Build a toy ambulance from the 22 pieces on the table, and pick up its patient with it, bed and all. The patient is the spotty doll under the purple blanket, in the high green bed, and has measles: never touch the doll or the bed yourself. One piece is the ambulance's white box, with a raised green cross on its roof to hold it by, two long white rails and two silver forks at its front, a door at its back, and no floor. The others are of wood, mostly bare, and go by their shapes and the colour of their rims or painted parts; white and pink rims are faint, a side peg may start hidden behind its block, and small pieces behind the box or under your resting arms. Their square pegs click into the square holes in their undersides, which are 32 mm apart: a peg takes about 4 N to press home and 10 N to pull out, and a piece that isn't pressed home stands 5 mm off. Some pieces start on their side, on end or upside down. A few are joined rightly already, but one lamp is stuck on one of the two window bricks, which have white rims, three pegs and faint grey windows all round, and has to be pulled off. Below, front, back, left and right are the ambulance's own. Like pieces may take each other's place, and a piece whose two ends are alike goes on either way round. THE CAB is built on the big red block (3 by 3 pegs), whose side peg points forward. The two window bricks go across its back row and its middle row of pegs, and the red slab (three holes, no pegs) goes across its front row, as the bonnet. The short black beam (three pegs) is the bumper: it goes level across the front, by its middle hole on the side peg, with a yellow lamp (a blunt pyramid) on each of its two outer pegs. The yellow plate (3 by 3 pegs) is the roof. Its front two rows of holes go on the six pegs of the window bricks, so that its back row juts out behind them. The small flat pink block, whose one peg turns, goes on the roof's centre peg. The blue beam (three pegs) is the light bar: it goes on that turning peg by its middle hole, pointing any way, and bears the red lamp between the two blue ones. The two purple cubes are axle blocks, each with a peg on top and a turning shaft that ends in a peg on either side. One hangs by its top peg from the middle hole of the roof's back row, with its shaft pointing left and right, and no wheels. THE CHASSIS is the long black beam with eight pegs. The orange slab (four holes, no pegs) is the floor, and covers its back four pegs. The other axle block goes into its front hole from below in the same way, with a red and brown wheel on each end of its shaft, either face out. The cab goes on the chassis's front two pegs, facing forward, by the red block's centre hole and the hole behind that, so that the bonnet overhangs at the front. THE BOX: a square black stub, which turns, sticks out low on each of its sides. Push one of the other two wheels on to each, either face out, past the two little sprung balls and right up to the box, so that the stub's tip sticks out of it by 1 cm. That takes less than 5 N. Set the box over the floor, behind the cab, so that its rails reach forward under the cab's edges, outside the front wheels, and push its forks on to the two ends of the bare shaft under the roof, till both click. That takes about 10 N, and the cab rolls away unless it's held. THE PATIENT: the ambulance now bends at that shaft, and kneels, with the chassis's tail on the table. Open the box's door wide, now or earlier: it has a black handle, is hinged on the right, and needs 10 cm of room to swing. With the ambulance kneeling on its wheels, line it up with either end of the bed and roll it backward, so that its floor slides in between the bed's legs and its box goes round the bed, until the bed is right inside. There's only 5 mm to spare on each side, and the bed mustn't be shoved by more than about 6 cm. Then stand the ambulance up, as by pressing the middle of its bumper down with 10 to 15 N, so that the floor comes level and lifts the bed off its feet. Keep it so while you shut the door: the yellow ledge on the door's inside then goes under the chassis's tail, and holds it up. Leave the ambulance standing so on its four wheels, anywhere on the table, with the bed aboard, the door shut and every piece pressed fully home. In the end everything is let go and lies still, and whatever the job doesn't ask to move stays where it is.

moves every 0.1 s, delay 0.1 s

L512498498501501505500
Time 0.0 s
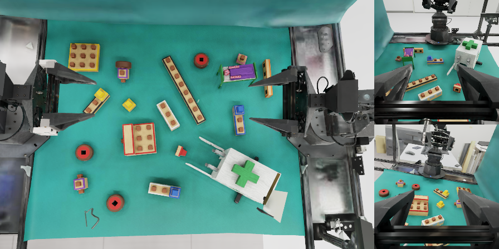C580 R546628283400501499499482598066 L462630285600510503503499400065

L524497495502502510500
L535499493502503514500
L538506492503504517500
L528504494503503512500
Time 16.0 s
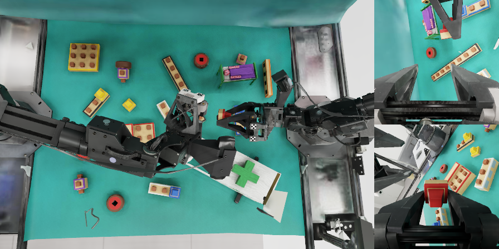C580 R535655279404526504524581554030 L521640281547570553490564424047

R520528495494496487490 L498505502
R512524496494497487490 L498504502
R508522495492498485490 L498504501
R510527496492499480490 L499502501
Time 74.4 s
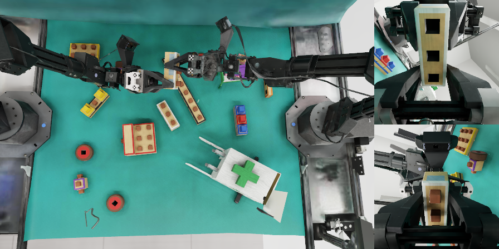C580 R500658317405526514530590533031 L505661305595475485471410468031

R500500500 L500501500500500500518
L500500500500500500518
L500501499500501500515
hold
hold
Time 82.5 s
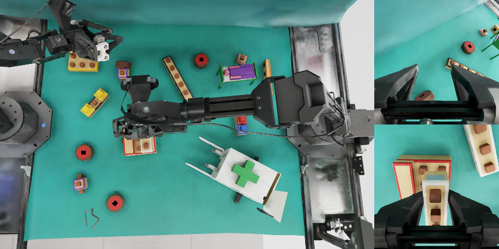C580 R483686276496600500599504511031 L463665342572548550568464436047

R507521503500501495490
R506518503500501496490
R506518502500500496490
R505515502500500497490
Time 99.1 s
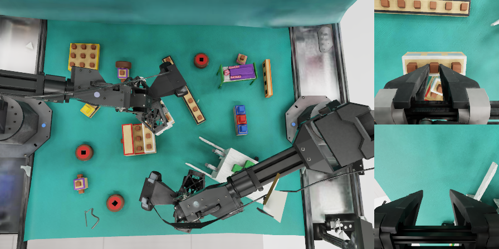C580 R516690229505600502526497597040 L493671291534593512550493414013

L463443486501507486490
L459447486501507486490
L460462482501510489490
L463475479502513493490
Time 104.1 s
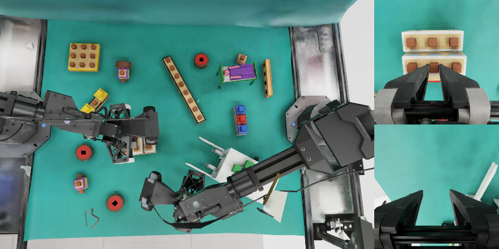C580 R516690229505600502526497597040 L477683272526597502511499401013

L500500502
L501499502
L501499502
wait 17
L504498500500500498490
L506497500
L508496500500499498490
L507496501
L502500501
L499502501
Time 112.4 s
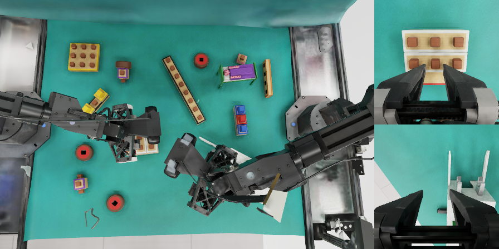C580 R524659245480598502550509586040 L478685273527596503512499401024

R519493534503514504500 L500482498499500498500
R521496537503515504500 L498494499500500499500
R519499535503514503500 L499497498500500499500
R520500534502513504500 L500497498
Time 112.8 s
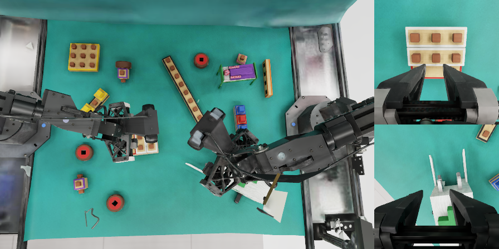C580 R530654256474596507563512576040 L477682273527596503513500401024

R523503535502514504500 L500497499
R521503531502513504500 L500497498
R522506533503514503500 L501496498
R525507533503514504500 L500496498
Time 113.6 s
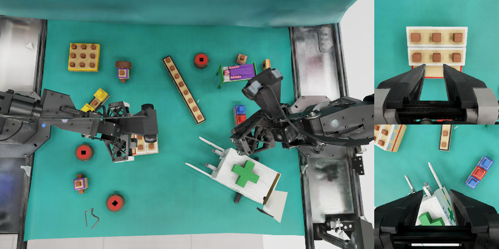C580 R547652276463591518582523553040 L477682273528596503513499401024

R524515528502513503500
R527517529502514504500
R524517526502512503500
R524518526503512503500
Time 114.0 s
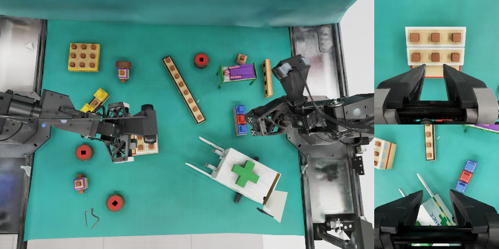C580 R555653285457587523586532539040 L477682272528596503513499401024

R526521528502514503500
R523520524502512502500
R522525524503512501500
R524530524503512500500
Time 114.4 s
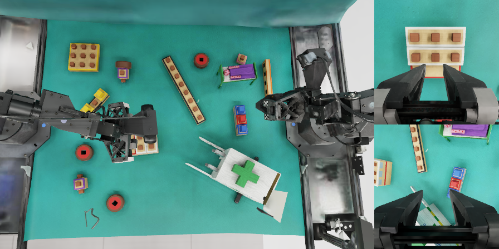C580 R563656291454584528588539527040 L477682272528596503513499401024

R523531523503512499500
R520537520505511492500
R518543518506509486500
R517544515506507483500
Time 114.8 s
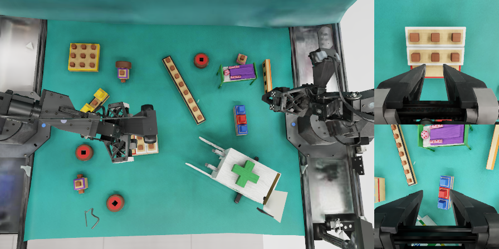C580 R570665298458583536591539514040 L477682272528596503512499401024

R519545515506507481500
R521545515507507479500
R519537513506505481500
R522535513506505481500
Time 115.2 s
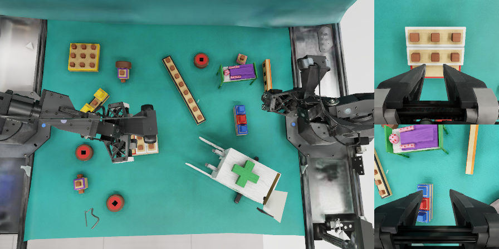C580 R575677302475587543597523509040 L477682272528596503512499401024

R524534514506505482500
R523532513505505483500
R520529513504503486500
R517526513504503488500
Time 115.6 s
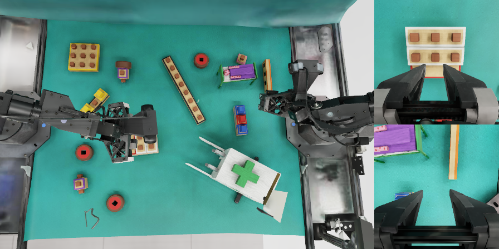C580 R579684304487587547599512505040 L477682272528596503512499401024

R515523511503502490500
R514520510502501491500
R514517509502501492500
R513516508502502492500
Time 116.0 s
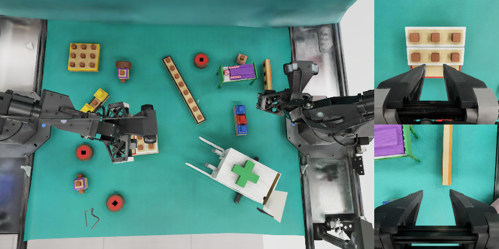C580 R580689307492587548600507504040 L477682272528596503512499401024

R513515507502502492500
R513515507502501492500
R512514508502501493500
R512513507501501494500
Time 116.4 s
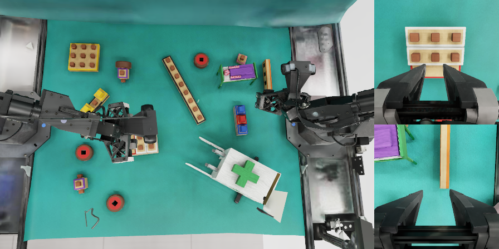C580 R581692308494587549600505504040 L477682272528596503512499401024

R512511506501501494500
R512509504501501494500
R511508503502500493500
R511508503501500493500
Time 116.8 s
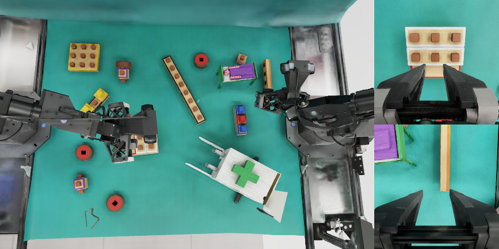C580 R581693309494587549600505503040 L477682272528596503512499401024

R511508503501500494500
R509506502501500495500
R506504501501500497500
R503502501
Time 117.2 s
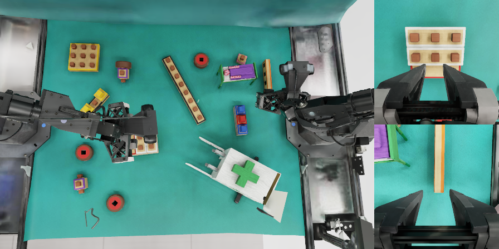C580 R583695310498587550600501503040 L477682272528596503512499401024

hold
hold
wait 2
R500507502
R501515504502501501500
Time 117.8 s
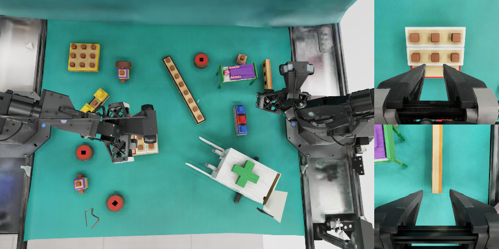C580 R584696310499586550600500503040 L477682272528596503512499401024

R500518507
R500517508
R500513508
R500511507
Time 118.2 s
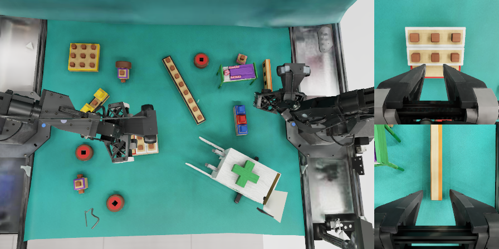C580 R584701312498586552600501502040 L477682272528596503512499401024

R501508505
R501507503
R501504502
hold
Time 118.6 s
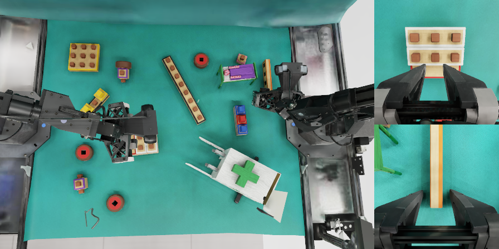C580 R584704314498585552600501503040 L477682272528596503512499401024

hold
hold
hold
hold
R501500500499500500461
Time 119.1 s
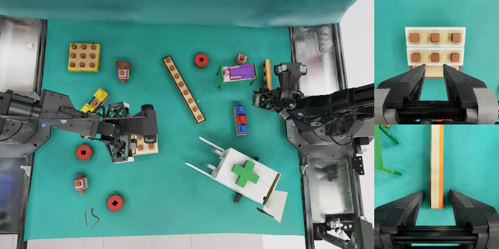C580 R584704314498585552600500503040 L477682272528596503512499401024

R500499500499500500461
R500500500500500500500
R500500500500500500511
R500500500500500500511
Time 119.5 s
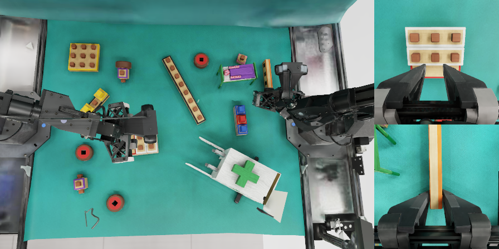C580 R584704314499586552600500502016 L477682272528596503512499401024

R500500500500500500509
hold
hold
hold
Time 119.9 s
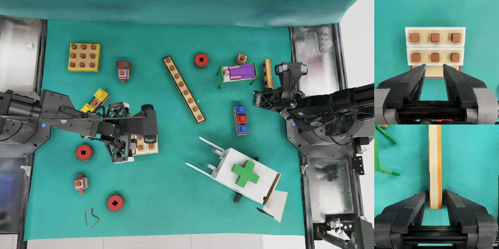C580 R584704314499586552600500502025 L477682272528596503512499401024

R497497500
R495494500500500501500
R496493500500499501500
R497494500500497502500
R498497500
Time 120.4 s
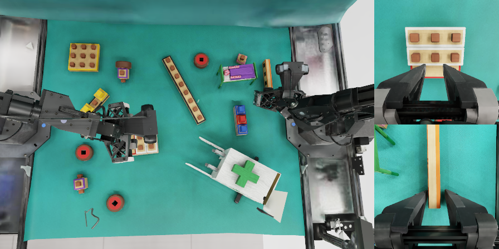C580 R585703314499586552600500503025 L477682272528596503512499401024

R500499500500498500500
R500499500500499499475
R499499500500499499475
R499499500500500500486
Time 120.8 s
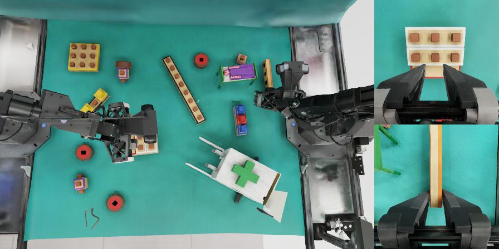C580 R585703314498586552600500504015 L477682272528596503512499401024

R498499500500500501486
R498499500500500500486
R498499500
hold
R498499500
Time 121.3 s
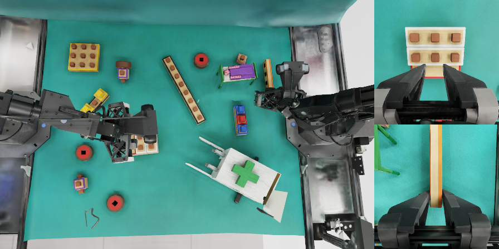C580 R585703314498586551600499504015 L477682272528596503512499401024

hold
R498499500
hold
R498499501
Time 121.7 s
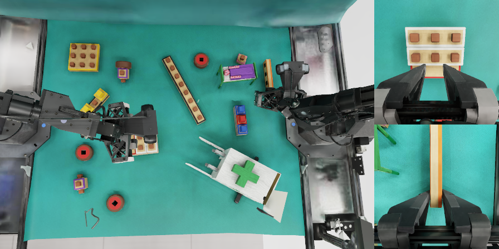C580 R585703314499586552600499504015 L477682272528596503512499401024

R498500500
hold
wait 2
R497495500500500502490
R494490501
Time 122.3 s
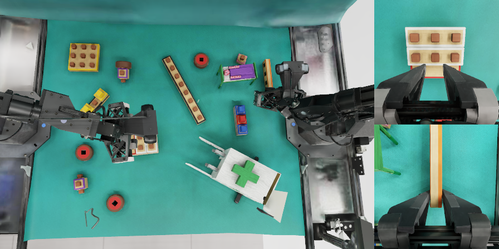C580 R584702314498586552600500504015 L477682272528596503512499401024

R496481499
R498475497
R501466495
R502462492500500501490
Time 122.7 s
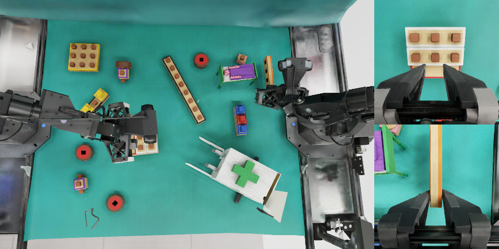C580 R583694314497585552600501504015 L477682272528596503512499401024

R501472493
R502472492
R502467491
R501473493
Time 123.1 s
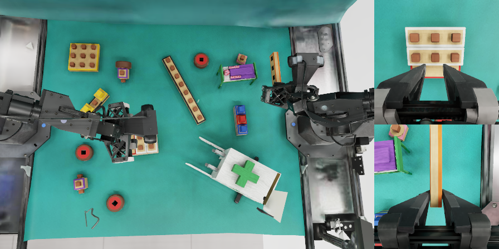C580 R585683312497585552600502503015 L477682272528596503512499401024

R498474496500498500490
R496472499
R485471499503493496490
R476473500505488493490
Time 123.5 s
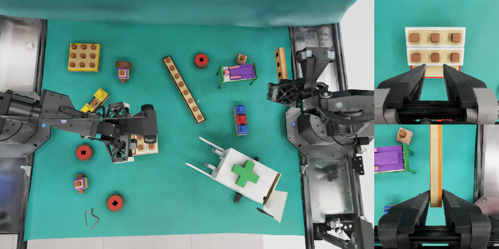C580 R584673311496585552600501506015 L477682272528596503512499401024

R465477499507483490490
R461480499508482490490
R471488499506488493490
R473490498506489494490 L511491505499499500500
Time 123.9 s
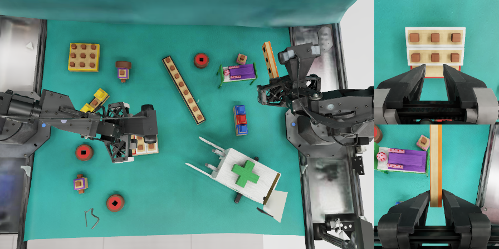C580 R573667311496581558597488523015 L477682272528596503512499401024

R471491497506488494490 L521482509498499501500
R470491497506487494490 L527480512497498501500
R469491495506487494490 L527478517496498502500
R469492495506488493490 L527475518496499502500
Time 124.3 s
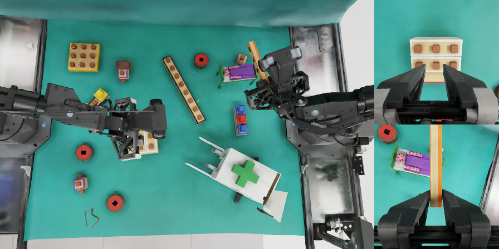C580 R566665310495578562592480533015 L483676274527596500513497401024

R467492494507487493490 L527473519495500502500
R477494495505491496490 L519482514497500501500
R477495494505491496490 L517481515496500501528
R474495493505490495490 L519476515495502501528
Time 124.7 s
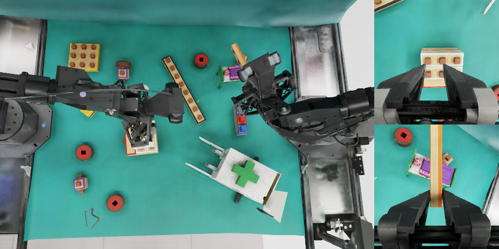C580 R557664309493575566586471542015 L491667279526597496512493401030

R469496491506488494490 L522470520494502501516
R477496493505491497490 L516479517496500500500
R476496492505491496490 L515479517495502500500
R473496491506490495490 L517476519493505500500
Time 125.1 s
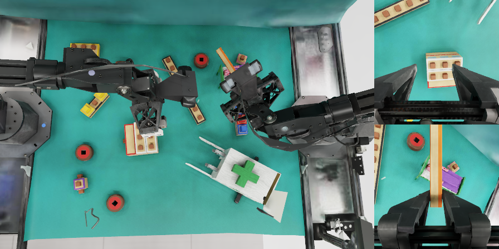C580 R548663306491571569578461550015 L497658284524596490509487401051

R468497489506488494490 L520471524492506500500
R465498486507486494490 L519474532490507501500
R463499484508486493490 L518477534489510501500
R468499485507488495490 L514483529490509501500
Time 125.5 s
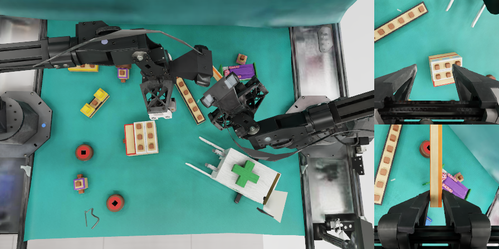C580 R539664303488568573567452556015 L502650291521595479500479402051

R468500483508487494490 L510485531490510500500
R464501481508486494490 L508485531489512499500
R470501483507488495490 L506488526490510499500
R470502481507488495490 L502493524491509499500
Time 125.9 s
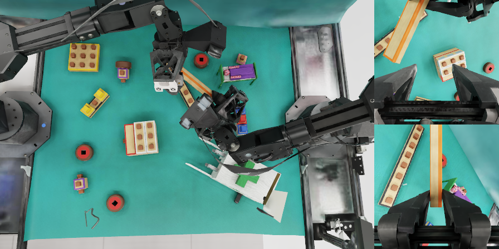C580 R527666297483562577551439560015 L506645303516592464487466407051

R468503479508487494490 L500497520491511499500
R472503481507489495490 L499497515492509499500
R472504479507488495490 L497509503492507503500
R469506476508487495490 L495521492492506507500
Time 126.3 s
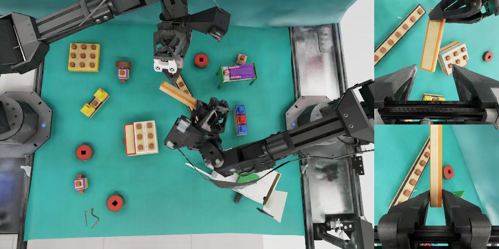C580 R519669292478557579539431561015 L506646307511589456478459412051

R474504479507489496490 L495521488494505507500
R474504477508489496490 L494525482494505508500
R473506475508488495490 L492529476494506509500
R482505482506491496490 L490531473494506511500
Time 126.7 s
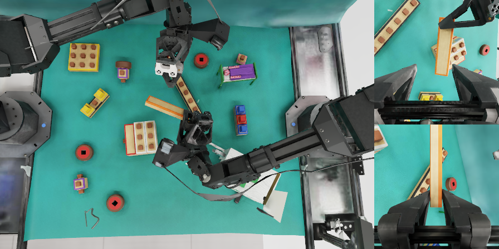C580 R510674286473552581524422558015 L504654304501587450478452415051

R492499491503496499490 L491527475494506509500
R498496497 L492522480495505508500
R499493499 L492517485496503506500
R498493499 L492514486496503506500
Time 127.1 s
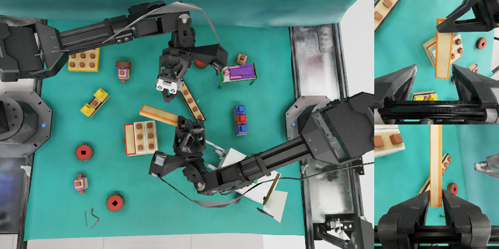C580 R508677283471550582518419556015 L501663297488584447480445419051

R499493498 L493513487496503505500
R498493499 L494510488497503504500
R498492498 L494508490497502503500
R499493498 L495507491497502503500
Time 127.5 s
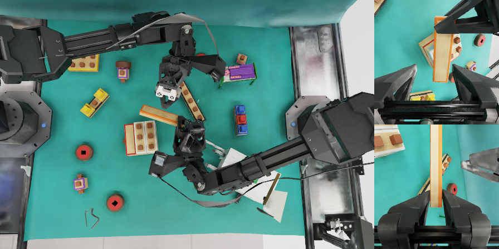C580 R508676283471549582518419555015 L500667294483582446481443420051

R499494499 L495507492497502503500
R499494499 L496502491498502501500
R499495498 L496498491499501499500
R499496498 L497497493
